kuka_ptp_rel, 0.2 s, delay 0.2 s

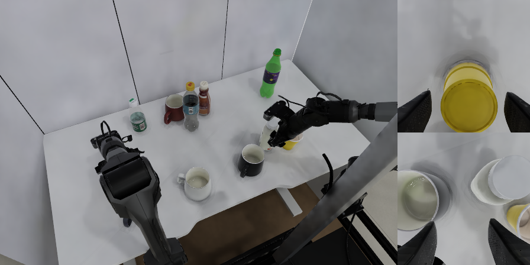R joints 40 73 -40 -11 43 25, 220 -166 148, 33 11 -94, 34 -94 1, 48. L joints 6 102 -59 0 35 0, 365 349 79, 25 3 -97, 13 -99 1, 69. Camera -176 293 921, 54 -24 -81, -40 -92 0

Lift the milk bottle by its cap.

R: PTP_REL {A1 -1.67, A2 0.88, A3 -1.06, A4 0.66, A5 -0.35, A6 -2.53}
R: GRIP(66.3)
L: GRIP(70.0)
